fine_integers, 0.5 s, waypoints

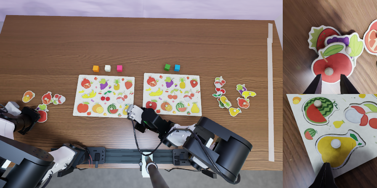R 184 39 18, 36 70 -61, 90 -44 2, 0. L 164 477 50, 31 14 -94, 81 -56 18, 23. Camera 60 0 795, 29 -1 -96, 1 -100 1
18385,3901,1840,-20998,-13162,-10396,0,16390,47697,4981,27005,14637,5349,2347

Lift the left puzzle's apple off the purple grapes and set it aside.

17633,2859,308,-21552,-13429,-9582,0,16546,47765,2857,27042,14545,5135,2428
